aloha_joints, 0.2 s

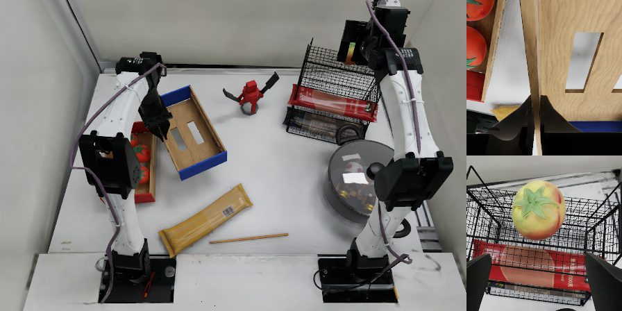R joints 2 108 121 -42 9 6, 525 -311 326, 86 -14 -49, -16 -99 0, 87. L joints -6 117 115 -85 -2 -32, 365 253 150, 3 1 -100, 45 -89 0, 5. Camera -155 46 951, 49 -1 -87, 0 -100 1
[-0.101, 2.039, 2.005, -1.492, -0.027, -0.566, 0.06, 0.034, 1.888, 2.118, -0.742, 0.159, 0.099, 1.00]

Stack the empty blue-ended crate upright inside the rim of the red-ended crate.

[0.011, 1.979, 2.089, -1.578, -0.031, -0.333, 0.00, 0.034, 1.888, 2.118, -0.742, 0.159, 0.099, 1.00]
